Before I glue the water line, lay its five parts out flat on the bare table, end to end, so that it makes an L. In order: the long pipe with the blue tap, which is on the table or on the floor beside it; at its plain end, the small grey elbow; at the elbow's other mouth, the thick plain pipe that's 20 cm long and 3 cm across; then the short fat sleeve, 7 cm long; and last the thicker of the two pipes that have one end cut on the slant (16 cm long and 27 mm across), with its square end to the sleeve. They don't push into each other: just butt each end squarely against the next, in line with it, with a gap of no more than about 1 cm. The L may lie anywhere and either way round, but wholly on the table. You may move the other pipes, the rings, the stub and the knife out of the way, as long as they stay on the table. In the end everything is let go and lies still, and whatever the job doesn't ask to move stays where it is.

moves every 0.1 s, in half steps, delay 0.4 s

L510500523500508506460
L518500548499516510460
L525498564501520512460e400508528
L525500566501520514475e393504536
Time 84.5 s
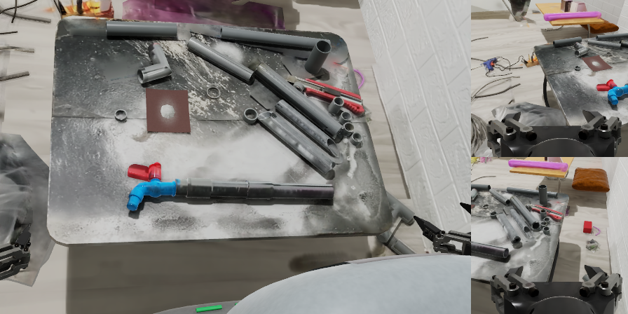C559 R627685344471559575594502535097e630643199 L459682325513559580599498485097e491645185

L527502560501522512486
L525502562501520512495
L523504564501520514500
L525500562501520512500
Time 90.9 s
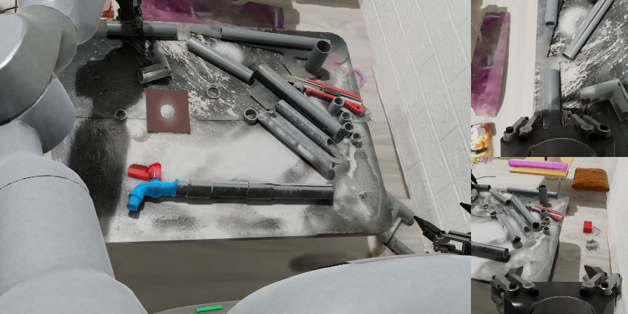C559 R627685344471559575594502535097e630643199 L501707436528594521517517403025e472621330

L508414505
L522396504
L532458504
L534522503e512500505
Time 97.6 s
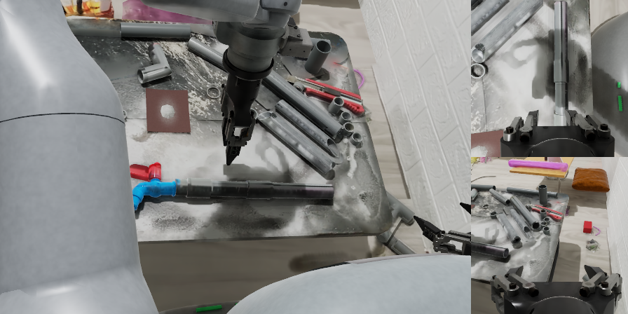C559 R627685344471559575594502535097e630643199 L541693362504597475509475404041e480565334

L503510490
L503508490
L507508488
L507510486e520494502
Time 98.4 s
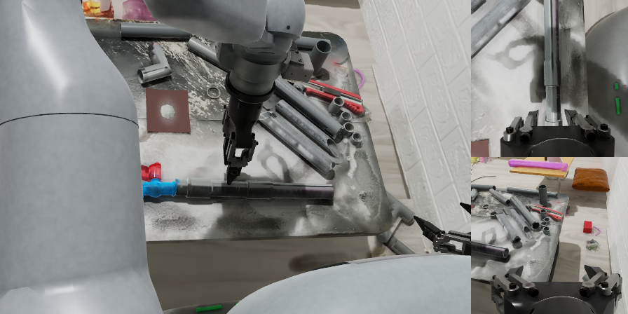C559 R627685344471559575594502535097e630643199 L543698356504597475508474404041e484564335

hold
hold
hold
hold
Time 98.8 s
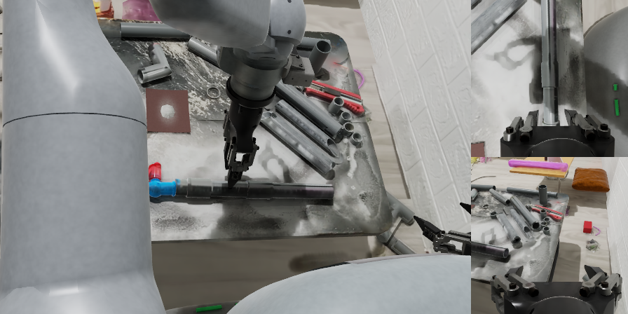C559 R627685344471559575594502535097e630643199 L543699355504597474508474404041e487564335

hold
L502518496498500500500
L504534494
L501540492
L501532492
L498524494
L500518494
L500510498500500502473
L500504500500500500473
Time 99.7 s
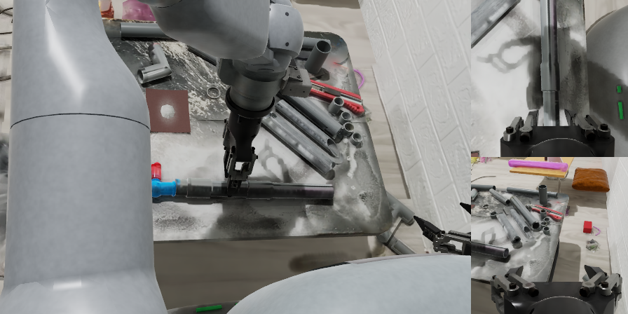C559 R627685344471559575594502535097e630643199 L544705354504596474508474404041e488567336

L500500502500498500481
L498500502500498500488
L498500500500500500488
L498500500500500500488
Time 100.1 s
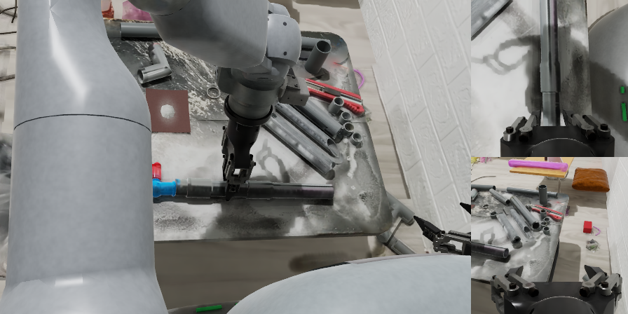C559 R627685344471559575594502535097e630643199 L544707353503596474507474404026e488569337

L498472500
L498444500
L485418515500510500490
L468412522500522500490
L451442536502530500490
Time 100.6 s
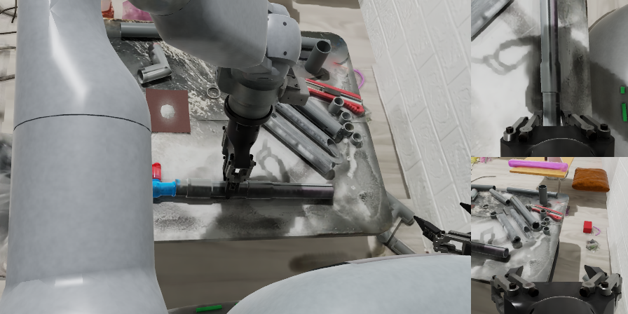C559 R627685344471559575594502535097e630643199 L543706352503596473508473404026e488567336

L443474538500536500490
L439494539500536502490e480512502
L442496544502536500490e468524504
L447500540500536498490
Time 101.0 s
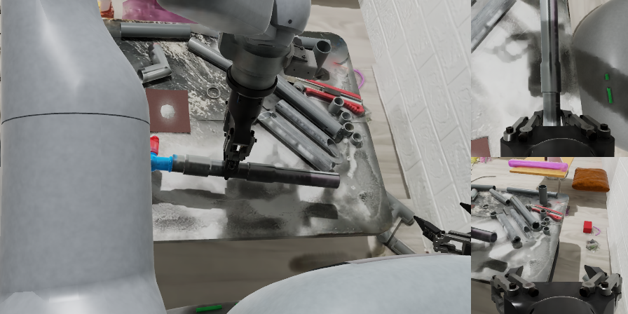C559 R627685344471559575594502535097e630643199 L540692355501596473497473404026e487559333

L445498540500536500490
L443498542500538500490e470524502
L443500542502538500490e460530503
L447500538500534498490
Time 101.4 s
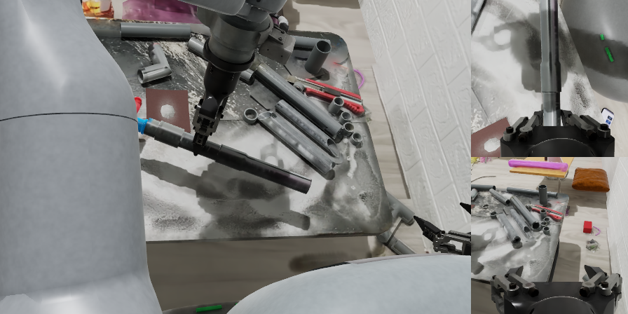C559 R627685344471559575594502535097e630643199 L527690363493596474470473409026e483559332

L449498538500536500490
L441500542500536500490
L439500539500536500490e470518498
L439500539502536500490e466518495
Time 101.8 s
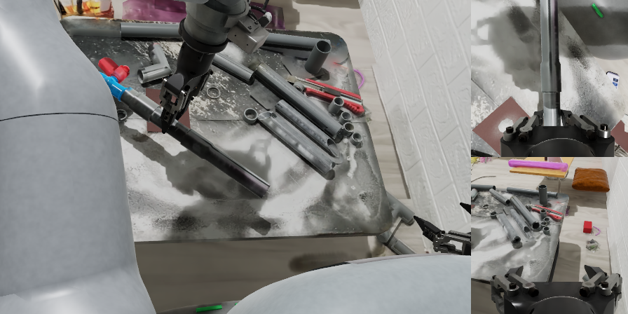C559 R627685344471559575594502535097e630643199 L515690371486596477445473421026e478563333

L447500538500536498490
L447498540500538500490
L439498541500536500490
L441502538500536500490e466518493
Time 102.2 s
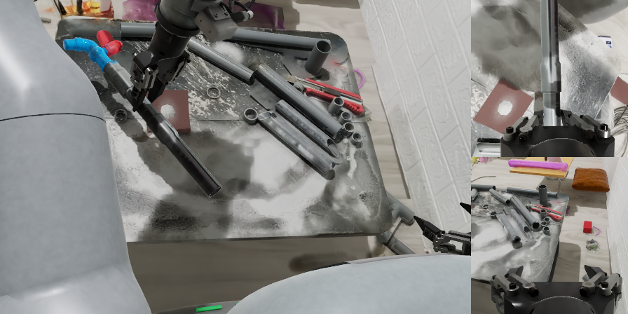C559 R627685344471559575594502535097e630643199 L501690380479596483423473442026e474565332

L447506534502530500490e464524493
L470506522500520498490
L483514515500514500490
L487522513500510500490
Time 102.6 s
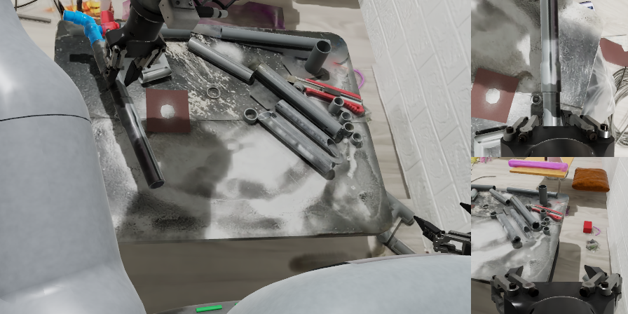C559 R627685344471559575594502535097e630643199 L491690387476596488411473463026e470566331

L487524507500508500490e484530501
L485518509500506500490e482528499
L494514506500506498490
L495510508
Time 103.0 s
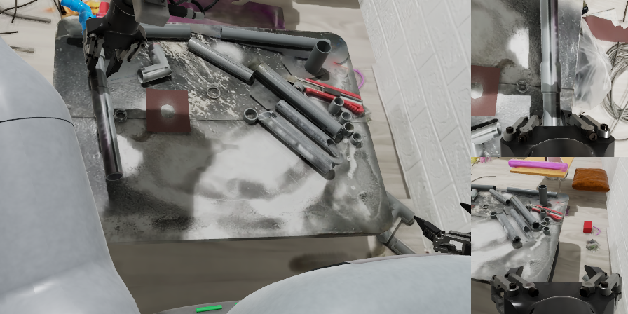C559 R627685344471559575594502535097e630643199 L485692391474596492406473477026e466570331

L496508504500504500490
L494508506
L494508506500504500490
L494508506
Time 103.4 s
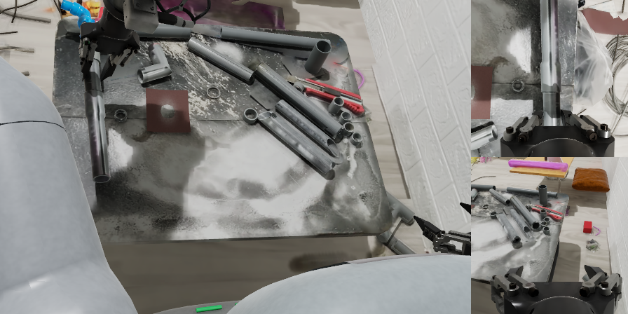C559 R627685344471559575594502535097e630643199 L482696392474596494405473481026e464574331

L496506504
L496502504
Le492508497
Le492508497
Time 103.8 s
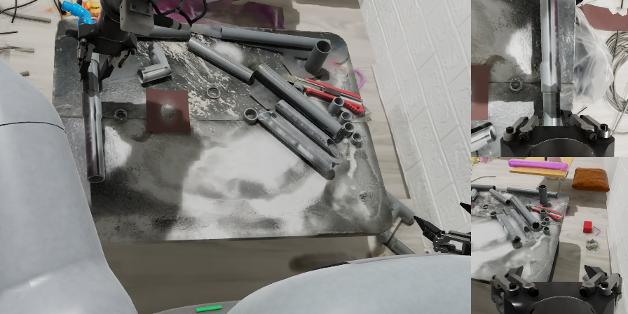C559 R627685344471559575594502535097e630643199 L481698393474596494405473484026e464576331

hold
hold
hold
L500514502500502500490
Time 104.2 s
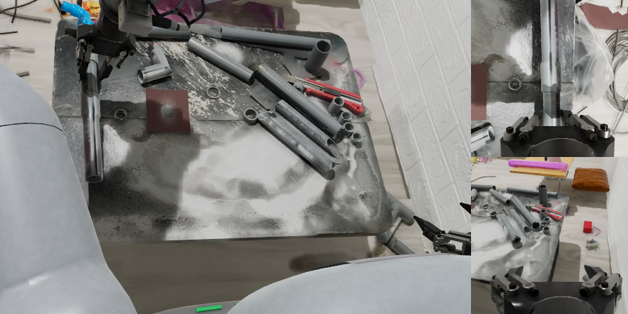C559 R627685344471559575594502535097e630643199 L481699393474596494405473484026e463577331

L500524500
L502528496500502500490
L502516500
L502514500
L502514500
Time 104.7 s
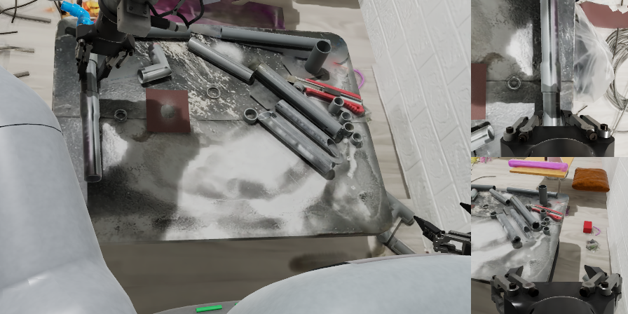C559 R627685344471559575594502535097e630643199 L480700394474596494405473484026e463578331

L502516498
L502514500
L500512500
L502510500
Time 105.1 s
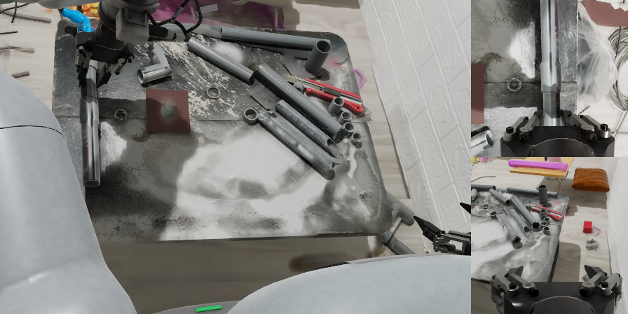C559 R627685344471559575594502535097e630643199 L481704394474596495405473485026e463580332

L502510500
L502508500
L502506500
L502504500500500500514
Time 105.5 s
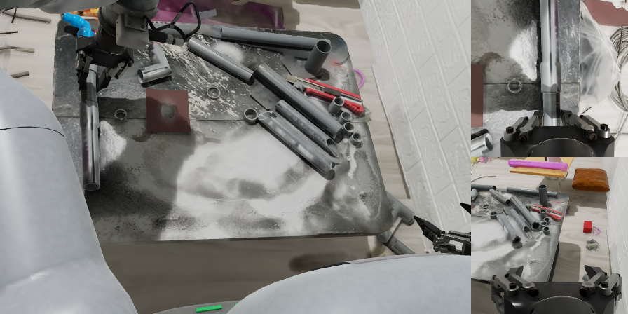C559 R627685344471559575594502535097e630643199 L480706394474596495405473485026e464582332

L502504500500500500514
L502502500500500500512
hold
hold
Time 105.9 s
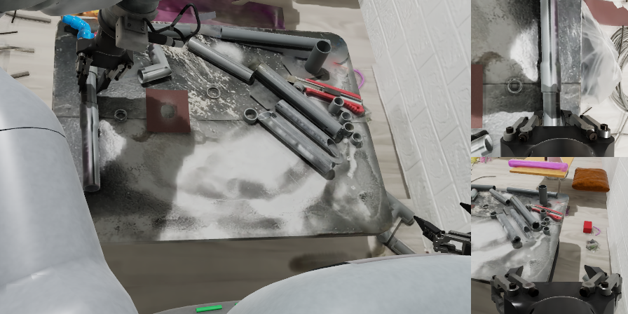C559 R627685344471559575594502535097e630643199 L481707394474596495405473485027e464582332

hold
hold
hold
hold
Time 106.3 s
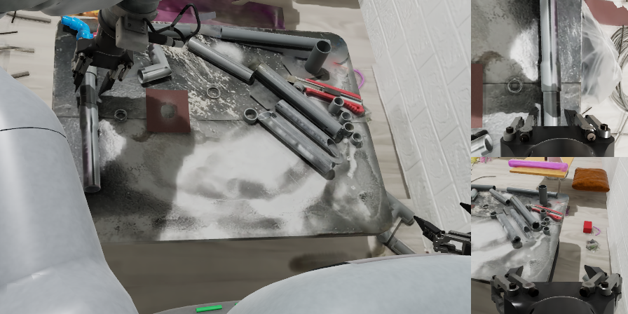C559 R627685344471559575594502535097e630643199 L481707394474596495405473485039e464582332

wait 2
L506474500
L514448503
L536426525506498494500
L553422538511494491500
L559446547513492489505
L554474550515490489505e504514504
L550488550515490489500e500526504
L550498550515488487500
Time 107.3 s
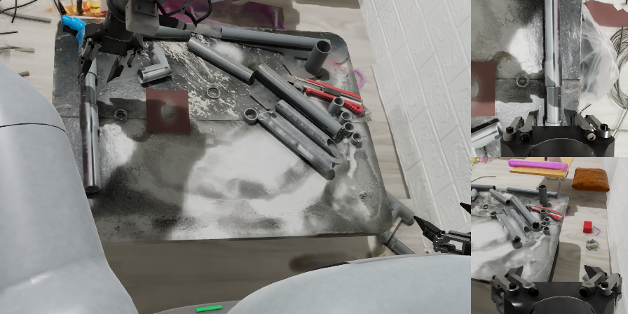C559 R627685344471559575594502535097e630643199 L486697396476597496405476483040e464578332

L546504554517488487500
L543508545515490491500
L526504530508492495500
L520512522506494494500e502526504
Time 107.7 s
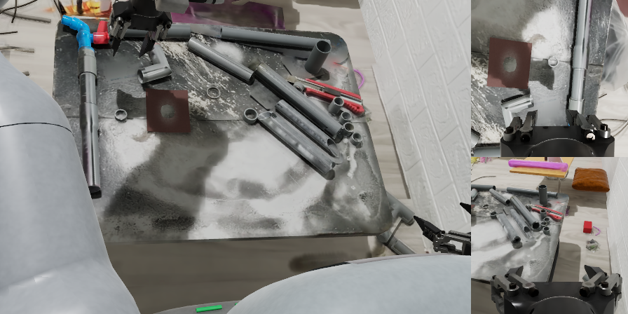C559 R627685344471559575594502535097e630643199 L497691407484598506404485474044e466578333

L515522519506494496500e500532502
L511526513504496496500
L511518515504498496500
L509512513504498498500
